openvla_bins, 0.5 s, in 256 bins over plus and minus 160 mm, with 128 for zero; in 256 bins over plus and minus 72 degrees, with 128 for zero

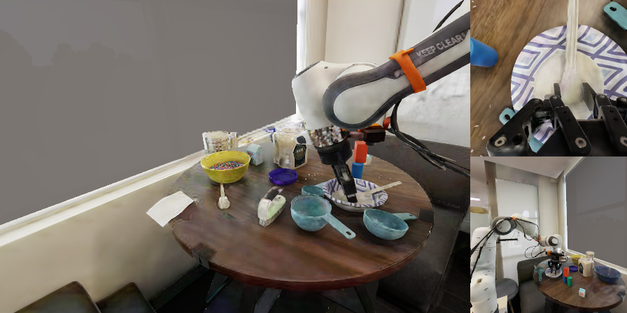R 302 102 609, 42 86 29, -16 39 -91, 36. Camera 374, -9 -92 -38

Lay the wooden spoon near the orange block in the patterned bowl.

128 128 128 128 128 128 143
